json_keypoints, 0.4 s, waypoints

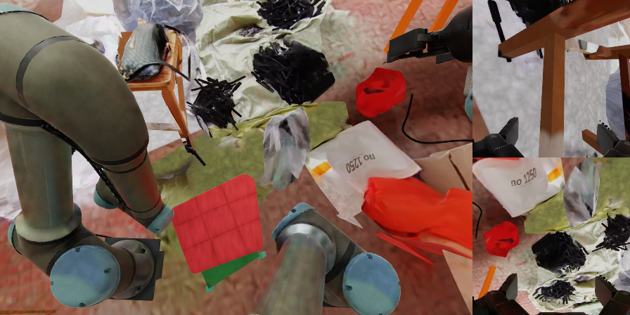R 401 -342 582, 45 4 -89, -3 100 3, 87. L 461 339 172, 67 26 -70, 73 -4 68, 88. Camera 63 -33 968, 33 3 -94, 3 -100 -2
{"right": {"points": [347.4, -346.6, 688.9, 403.2, -395.3, 580.3, 399.5, -287.9, 583.4]}, "left": {"points": [381.2, 307.8, 255.7, 500.7, 336.4, 208.7, 422.2, 340.7, 135.2]}}

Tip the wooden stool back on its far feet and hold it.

{"right": {"points": [464.2, -287.5, 594.0, 512.7, -323.6, 477.2, 490.5, -218.7, 485.1]}, "left": {"points": [381.1, 307.8, 255.7, 500.6, 336.4, 208.8, 422.2, 340.7, 135.2]}}
